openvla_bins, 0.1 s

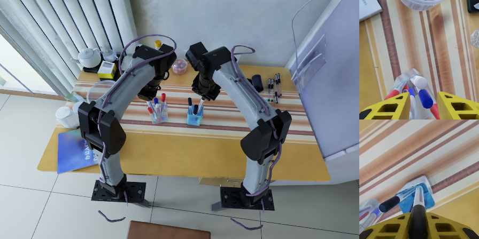R 100 -98 752, 6 24 97, 83 52 -18, 13. L -137 -109 761, -35 21 91, 22 -93 30, 26. Camera 826, 1 -47 -88

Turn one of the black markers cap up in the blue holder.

127 131 134 128 129 128 20 128 128 128 128 128 128 68
